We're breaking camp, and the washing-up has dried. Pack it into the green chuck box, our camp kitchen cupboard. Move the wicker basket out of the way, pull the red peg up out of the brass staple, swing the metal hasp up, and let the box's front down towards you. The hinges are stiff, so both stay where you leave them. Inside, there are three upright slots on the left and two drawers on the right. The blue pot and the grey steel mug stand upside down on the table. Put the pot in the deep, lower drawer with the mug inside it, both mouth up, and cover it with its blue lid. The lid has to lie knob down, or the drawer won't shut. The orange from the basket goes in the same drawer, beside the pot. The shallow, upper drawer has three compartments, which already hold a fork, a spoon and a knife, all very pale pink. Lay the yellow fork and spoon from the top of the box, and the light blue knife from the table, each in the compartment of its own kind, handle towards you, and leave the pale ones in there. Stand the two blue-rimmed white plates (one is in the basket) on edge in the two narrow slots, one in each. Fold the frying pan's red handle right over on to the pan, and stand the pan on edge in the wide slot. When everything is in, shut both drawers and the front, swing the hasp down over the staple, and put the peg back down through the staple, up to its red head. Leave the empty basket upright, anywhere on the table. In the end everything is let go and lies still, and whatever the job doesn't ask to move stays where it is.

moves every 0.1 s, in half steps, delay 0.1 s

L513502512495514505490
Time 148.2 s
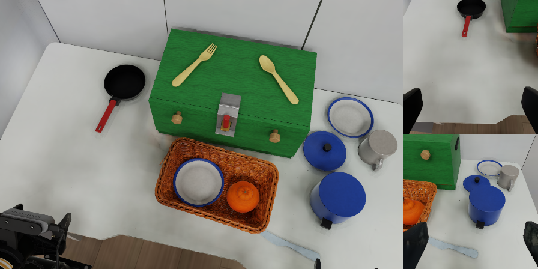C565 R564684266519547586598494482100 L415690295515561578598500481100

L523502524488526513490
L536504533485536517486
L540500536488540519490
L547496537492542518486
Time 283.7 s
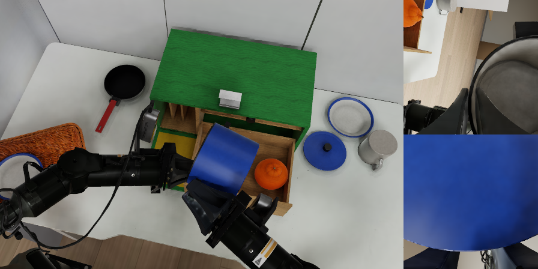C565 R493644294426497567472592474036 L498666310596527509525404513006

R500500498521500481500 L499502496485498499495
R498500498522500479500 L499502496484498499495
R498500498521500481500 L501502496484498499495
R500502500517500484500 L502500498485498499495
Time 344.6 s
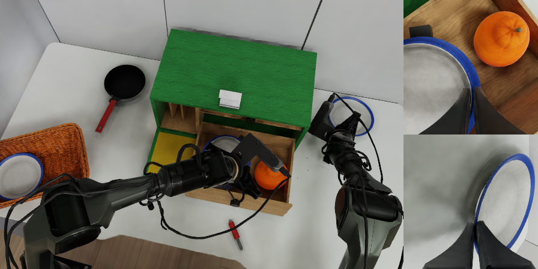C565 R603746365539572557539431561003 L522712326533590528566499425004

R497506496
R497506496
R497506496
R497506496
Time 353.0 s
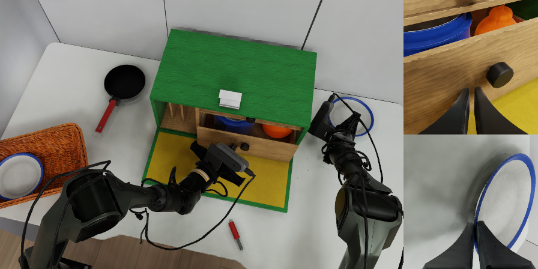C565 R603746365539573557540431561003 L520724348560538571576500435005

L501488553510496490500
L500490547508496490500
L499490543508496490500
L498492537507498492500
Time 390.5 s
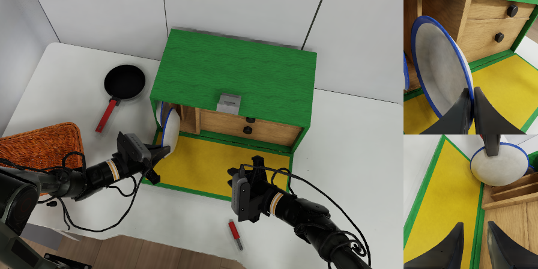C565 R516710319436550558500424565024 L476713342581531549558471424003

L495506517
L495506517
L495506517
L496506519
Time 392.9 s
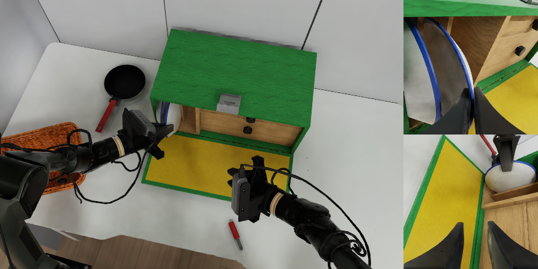C565 R516710319436550558500424565024 L477714358581532549558471424003

L502502520
L502502518
L500502518
L502502520
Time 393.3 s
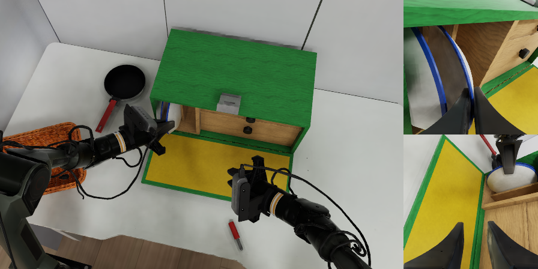C565 R516710319436550558500424565024 L478714360581532549558471424003

L502502520
L502502520
L500504518
L501504516
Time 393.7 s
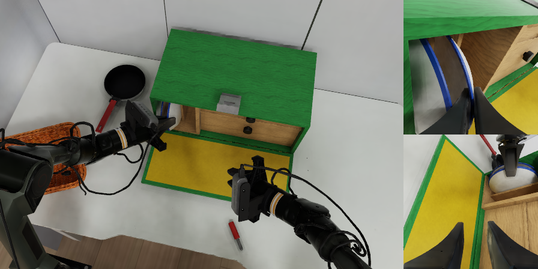C565 R516710319436550559500424565024 L479714363581532549558470424003

L501504514502500502497
L501504514
L500502510
L501500506
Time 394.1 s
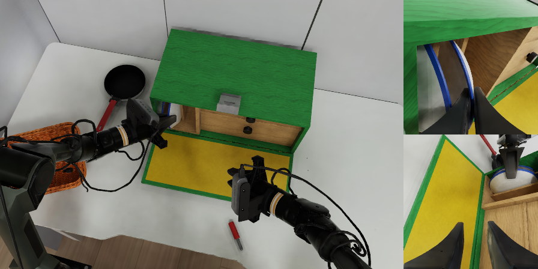C565 R516710319436550559500424565024 L479715365581532549558471424003

hold
hold
hold
hold
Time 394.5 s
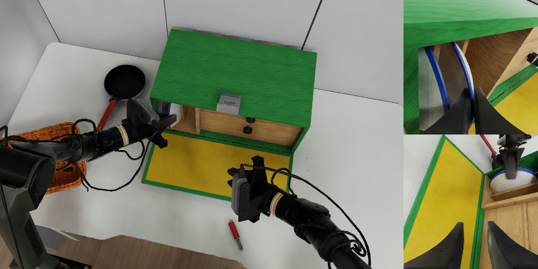C565 R516710319436550559500424565024 L479715365581532549558471424003

hold
hold
hold
hold
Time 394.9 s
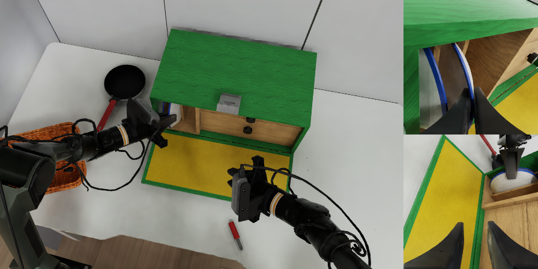C565 R516710319436550559500424565024 L479715365581532549558471424003

L498500502500498500514
L498500500500498500512
L498500500500498500508
hold
hold
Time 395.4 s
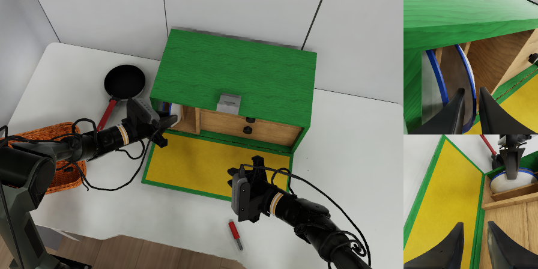C565 R516710319436550559500424565024 L479715366581532550558471424014

hold
hold
hold
L476494485
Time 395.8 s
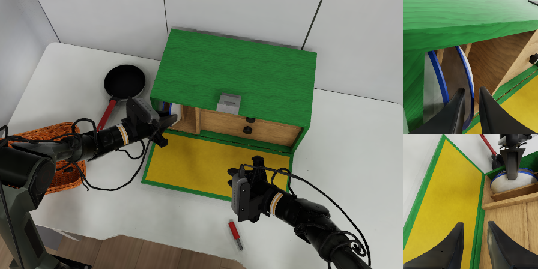C565 R516710319436550559500424565024 L479714366581531550558471424014

L453486471498498502500
L431486465498492509500
L425488463499486513500
L422500478496478519508
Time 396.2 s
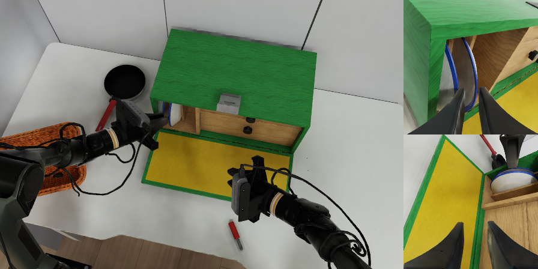C565 R516710319436550559500424565024 L471712362578533553562473426014

L420514490493472524508
L421524521494466528500
L423532541494464528500
L448524533494474520500
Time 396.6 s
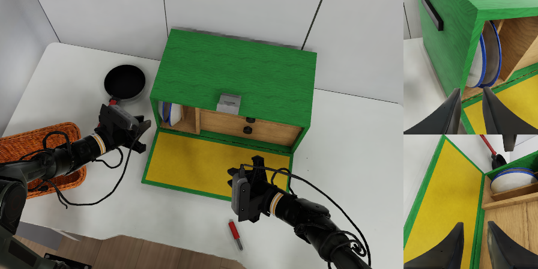C565 R516710319436550559500424565024 L459713362564544563575480437021

L454520544495476517509
L455518558496474519509
L462516553497478517504
L456522554492476520500
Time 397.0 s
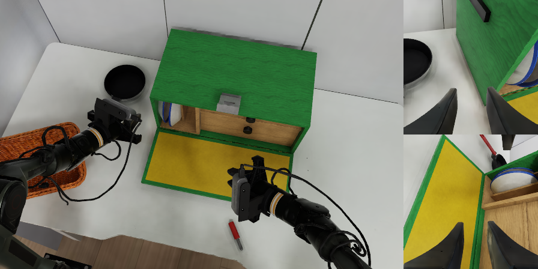C565 R516710319436550559500424565024 L450717369548552570586488450029

L455524557490474522500
L468516543492480518500
L463514536490480519507
L454510536484478522507
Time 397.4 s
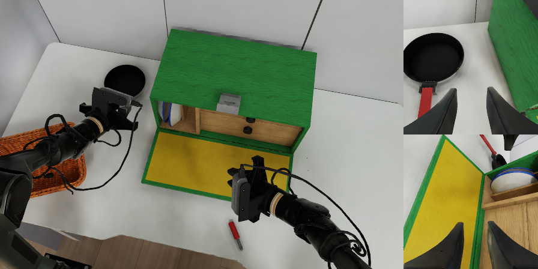C565 R516710319436550559500424565024 L443719377532560573593496463030

L448516535478480523500
L451520531472484522500
L458532523468492515500
L462536516470498510500
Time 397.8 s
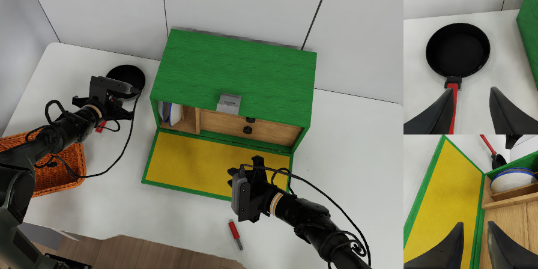C565 R516710319436550559500424565024 L435721383517571569596504473035

L470534512473504506500
L483524506482504500500
L487520505487504499500
L487518505490506500500
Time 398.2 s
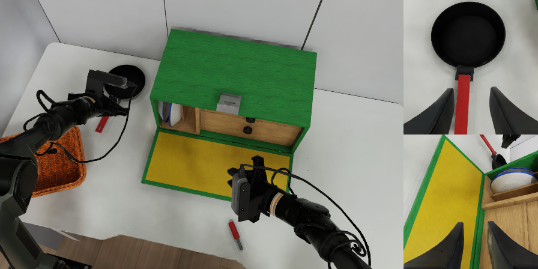C565 R516710319436550559500424565024 L431726384515580558596503472035

L485516505490506500500
L485516505490506500500
L487516505492504500500
L487516505491504498500
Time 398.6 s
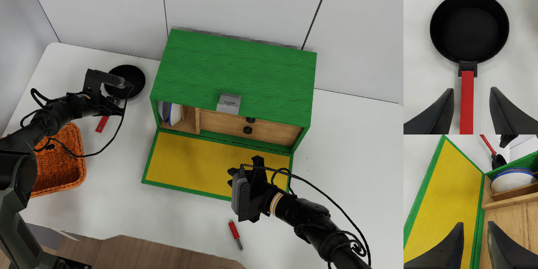C565 R516710319436550559500424565024 L429728384517583554595501469035

L489514504491504498500
L491510504494502499500
L495506503
L498504502
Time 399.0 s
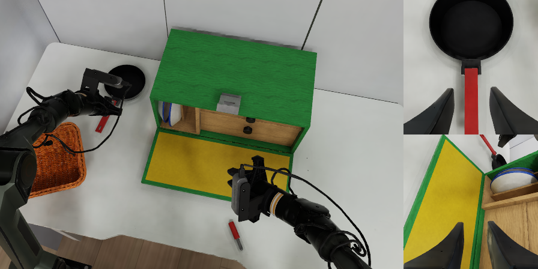C565 R516710319436550559500424565024 L427729385518584550594499467035

L496504503
L496504503
L498504500
hold
hold
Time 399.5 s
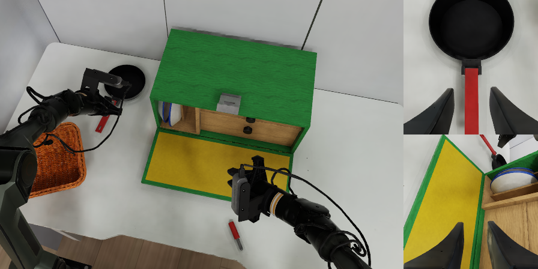C565 R516710319436550559500424565024 L427730385518585550594499467035

hold
hold
L501520504
L501536506
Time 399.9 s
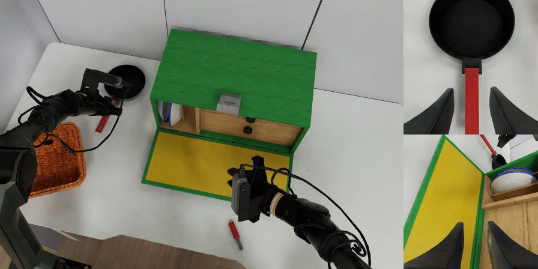C565 R516710319436550559500424565024 L427730385518585550594499467035

L501536506
L502532508
L499528506
L501528504
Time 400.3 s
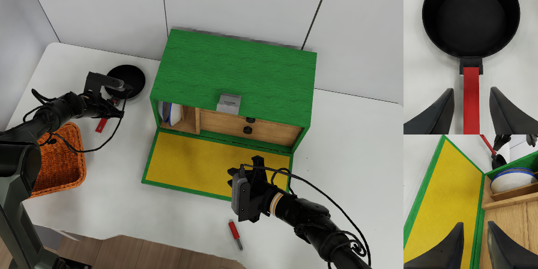C565 R516710319436550559500424565024 L428736386518585549594499467035

L500522502
L500520500
L500520498
L500520498
